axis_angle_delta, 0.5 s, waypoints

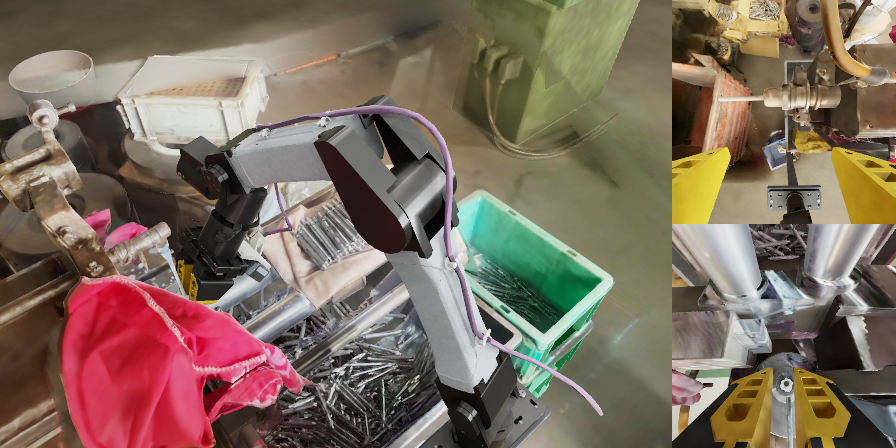R 390 -120 64, -1 63 -78, -100 1 2, 16. L 280 353 296, 46 -1 -89, 0 -100 1, 93. Camera -102 4 706, 53 -43 -73, -63 -78 -1

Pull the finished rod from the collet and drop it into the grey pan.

right position: -0.8 -1.5 0.2; rotation: 0.73 -0.06 0.68 1.8; gripper: 0.0
left position: 0.0 0.0 0.0
